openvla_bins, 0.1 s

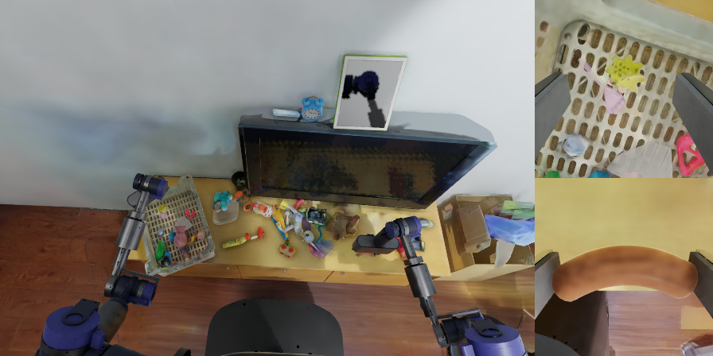R 419 322 1367, -2 47 88, 100 6 -1, 70. L -493 98 1401, -15 28 95, 77 -57 29, 59. Camera 1436, 0 -47 -88

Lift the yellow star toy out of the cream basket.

128 128 128 128 128 128 181 128 128 128 128 128 128 164
